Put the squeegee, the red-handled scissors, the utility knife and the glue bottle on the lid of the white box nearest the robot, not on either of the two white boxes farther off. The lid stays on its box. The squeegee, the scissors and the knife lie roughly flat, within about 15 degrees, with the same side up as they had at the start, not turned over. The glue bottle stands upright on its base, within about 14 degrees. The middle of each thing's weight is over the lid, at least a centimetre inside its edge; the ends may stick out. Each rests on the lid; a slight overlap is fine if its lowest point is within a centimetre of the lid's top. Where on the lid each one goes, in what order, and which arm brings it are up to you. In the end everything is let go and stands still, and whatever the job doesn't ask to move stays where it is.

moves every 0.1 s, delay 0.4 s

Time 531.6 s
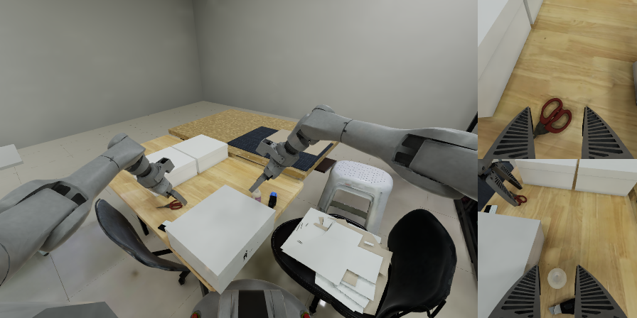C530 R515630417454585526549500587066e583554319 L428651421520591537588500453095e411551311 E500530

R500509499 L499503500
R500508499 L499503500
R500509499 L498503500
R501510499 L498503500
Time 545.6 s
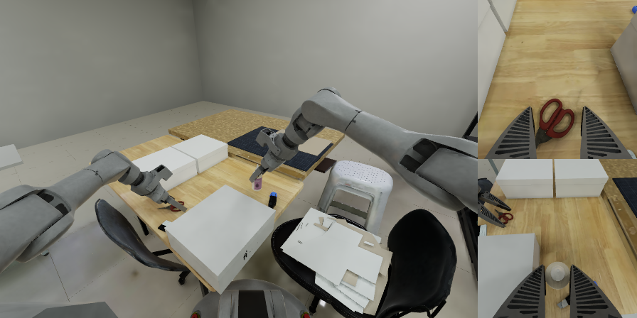C530 R516618416461584537569500573046e583557317 L430656418535586537574499432090e407551308 E500530

L500499500
L500498500
L500498500500500500495
L499499499500500500495
L498500499500500500492
L498500499499500500492
L499499499500500500492
L500499500500500501492
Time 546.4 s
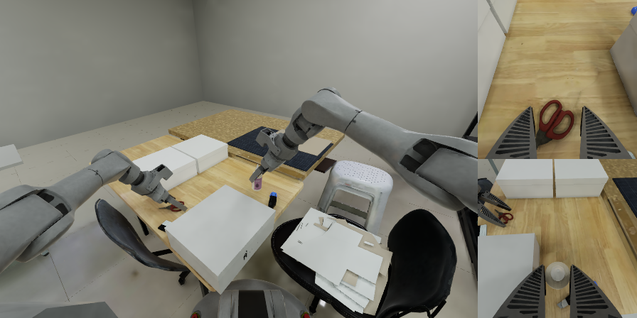C530 R516618416461584537569500573046e583557317 L431655419536586537573499432086e407551308 E500530

L498500499500500501492
L498500499500500500492
L498500499500500500492
L498500500500500500492
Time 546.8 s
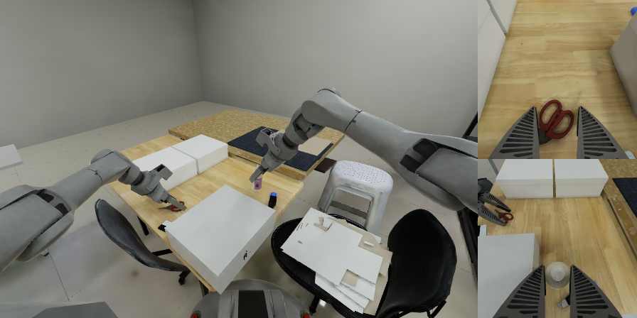C530 R516618416461584537569500573046e583557317 L431655419536586537573499432073e407551308 E500530

L499500500499500500492
L499500499499500500495
L500500499500500501495
L500495499500500501506
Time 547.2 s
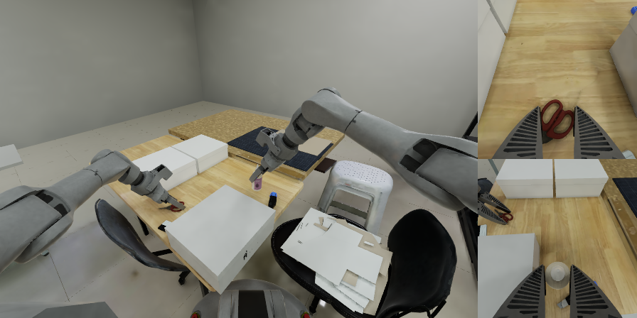C530 R516618416461584537569500573046e583557317 L431655419536586537573499432060e407551308 E500530

L497490499
L497482499
L498477499
L499485499
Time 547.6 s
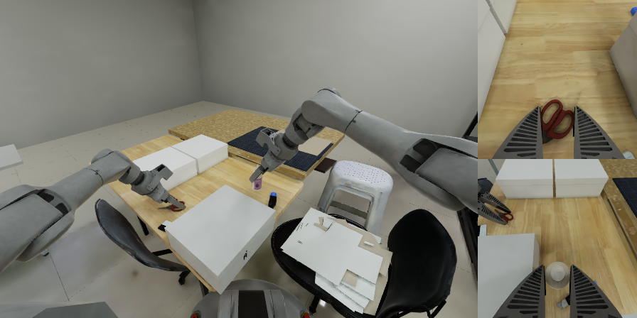C530 R516618416461584537569500573046e583557317 L431655419535586537573499432060e407550308 E500530

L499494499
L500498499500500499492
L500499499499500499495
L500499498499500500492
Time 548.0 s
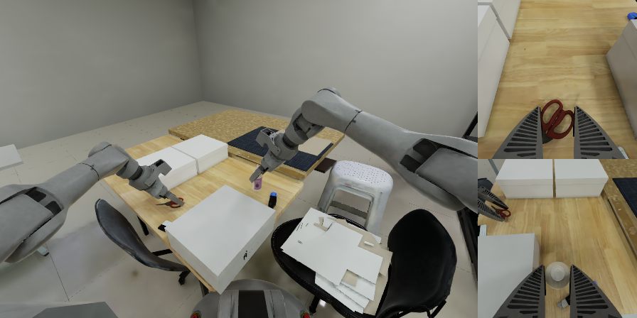C530 R516618416461584537569500573046e583557317 L430649419535586537573499432057e404549307 E500530

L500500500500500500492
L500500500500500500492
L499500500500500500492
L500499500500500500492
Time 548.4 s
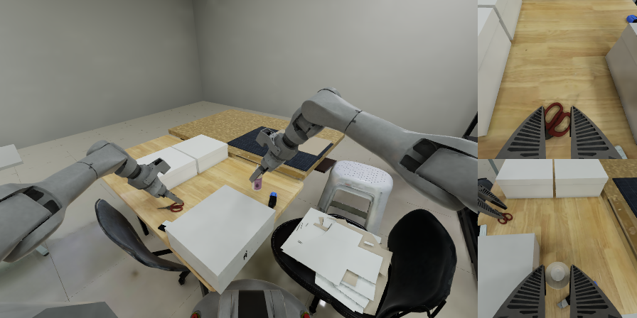C530 R516618416461584537569500573046e583557317 L430648419535586537574499432046e404549307 E500530

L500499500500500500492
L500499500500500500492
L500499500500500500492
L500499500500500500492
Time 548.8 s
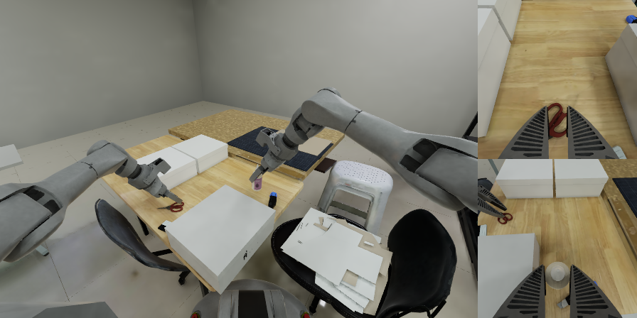C530 R516618416461584537569500573046e583557317 L430648419535586537574499432032e404549307 E500530

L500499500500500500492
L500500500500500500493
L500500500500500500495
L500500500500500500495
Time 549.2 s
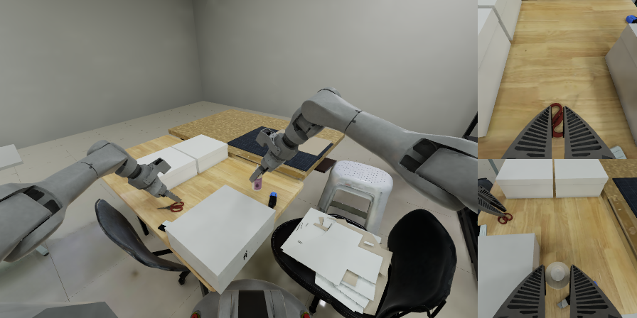C530 R516618416461584537569500573046e583557317 L430648419535586537574499432018e404549307 E500530

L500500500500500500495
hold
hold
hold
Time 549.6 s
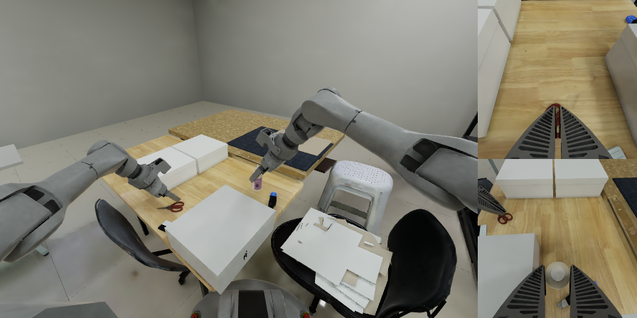C530 R516618416461584537569500573046e583557317 L430648419535586537573499432003e404549307 E500530

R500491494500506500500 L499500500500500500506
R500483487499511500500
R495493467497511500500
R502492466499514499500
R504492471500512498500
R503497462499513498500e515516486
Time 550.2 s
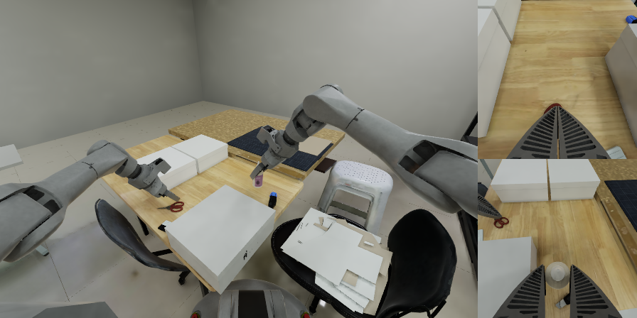C530 R516615415463584540573500569046e582558317 L430648419535586537574499432000e404549307 E500530

R502498456499515499500e533504485
R503499463499514499500e542488489
R508499468499514499500e550462495
R508491483502513500500
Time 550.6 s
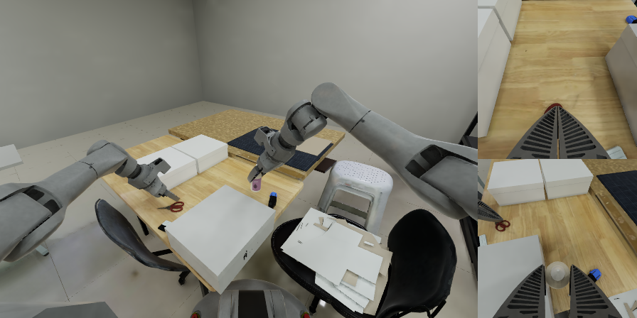C530 R514613407468584543581500559046e586559315 L430648419535586537574499432000e404549307 E500530

R505482495504511501500
R501482498504507501500
R500488500503506501500
R499496499502506501500
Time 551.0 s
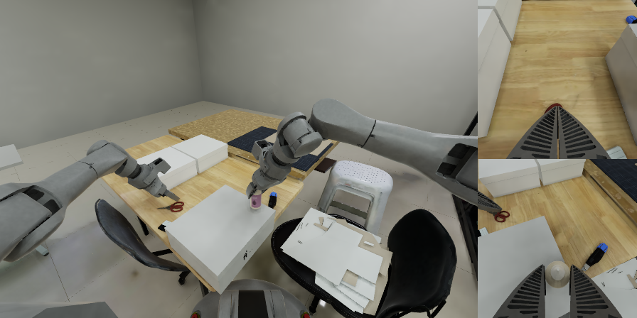C530 R513618389477587544589501545046e599554312 L430648419535586537574499432000e404549307 E500530

R498498499501505501500
R497498499501504501500
R498499498501504501500
R498499498501503501500
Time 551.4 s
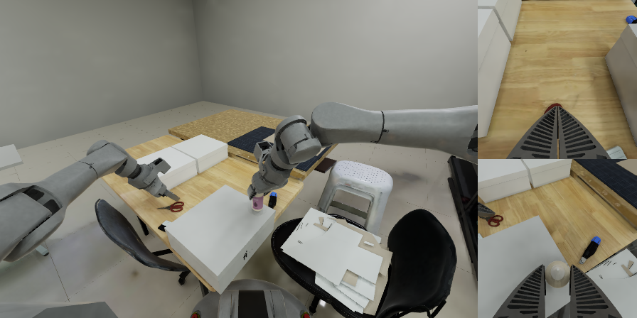C530 R514616386482586548594500535046e606540313 L430648419535586537574499432000e404549307 E500530

R498499498501503500500
R498501497500503500500e497483505
R497497500
R497497500
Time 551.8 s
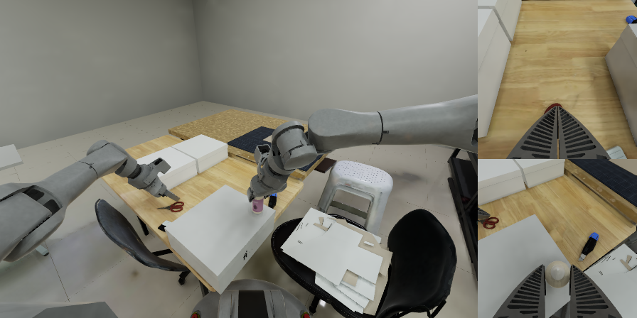C530 R514618385485586549596500529046e606535314 L430648419535586537573499432000e404549307 E500530

R498498500
R499498499
R499499499
hold
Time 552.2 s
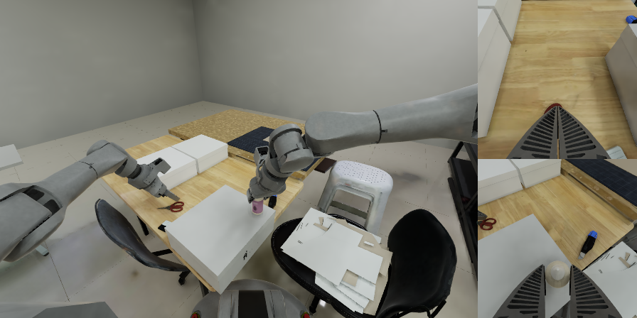C530 R514619384486586550596500526046e605531315 L430648419535586537573499432000e404549307 E500530

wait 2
R499498500500500500517 L500499500
R499498500500500500517
R500495500500501500510 L500499498500502502514
R500492500e499477503 L501500495500504503507
R500484501500501500500e498469504 L499499492500507505507
R498471507502502501500 L498499489500510507500
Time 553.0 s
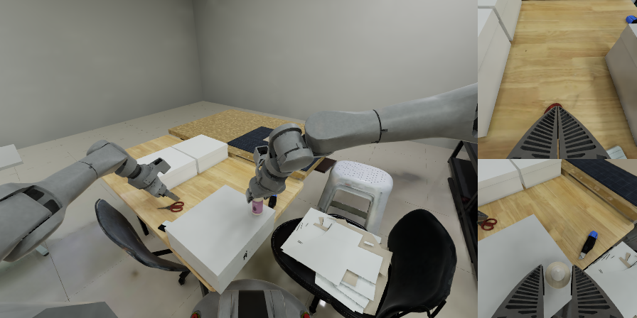C530 R514618384486585550596500527056e605530315 L430648419535586537574499432000e404549307 E500530

R501467509501504501500 L499497487501512509515
R505465511499506500500e495469502 L499496487501513510513
R505472511500505500500e494467502 L498498489501510507507
R508477521501507500500 L498497490501511507513
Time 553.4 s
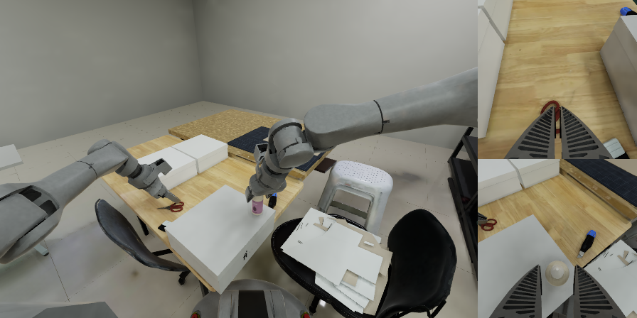C530 R514615383487586549597500525061e604523316 L431648416534588534568502427009e403548306 E500530

R515483528500511500500 L498498486500513509512e494488499
R512489523500509500500 L499497491500510506507e496487501
R511500522500508500500e489485504 L498492495501509505513
R515509527500509500500e486486505 L500494490500512507512
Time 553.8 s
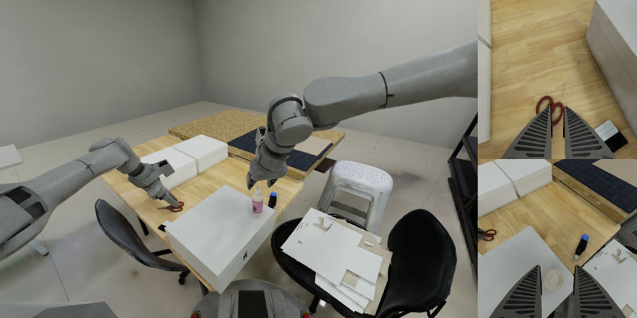C530 R516604387491587549599501517061e603514317 L431647411529591529554510417024e400546304 E500530

R511502526501507500500 L500496491500511506507
R510508522500507500500 L500496493500511506513
R513517524500508500500 L499497489499513508512
R511517518499506500500e487496505 L500496492500511506506e498486503
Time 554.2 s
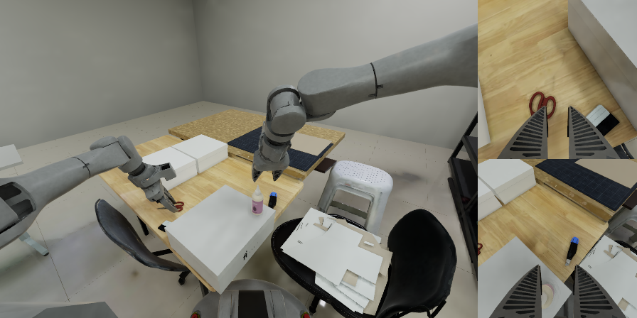C530 R522604396497587548600501504061e600510318 L430647405524594524539513409040e399543304 E500530

R511519517499506500500e486496506 L500496493500511505512e498484503
R510515525502507500500 L499492495500513506512
R509516518501506500500 L500493495500511505507
R509523514500505500500 L500496493499511505510
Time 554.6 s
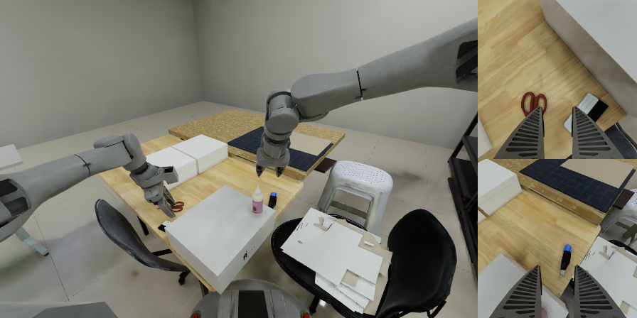C530 R528609405503587548600501493061e595511320 L430648400519597518522514403053e398540304 E500530

R510527517500506500500 L499499489498513506509
R509524513500504499500 L501498493499511504505e501487505
R506526510500503500500 L501498493499512504505e502485506
R507531512500504500500 L501492498500513505500
